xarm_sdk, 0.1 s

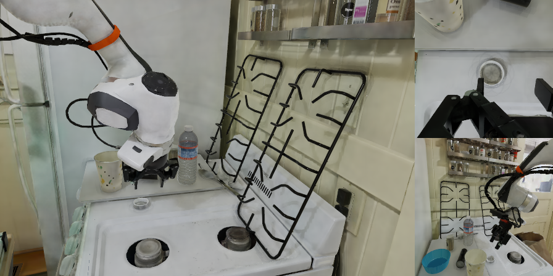R 445 151 80, 6 48 -88, 99 -16 -2, 65. Camera 255 -537 460, 44 84 -32, 89 -45 5
arm.set_servo_cartesian([444.9, 150.6, 80.4, -178.4, -28.8, 80.0])
arm.set_gripper_position(635)

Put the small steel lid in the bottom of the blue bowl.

arm.set_servo_cartesian([429.8, 144.6, 90.6, -180.2, -25.7, 80.3])
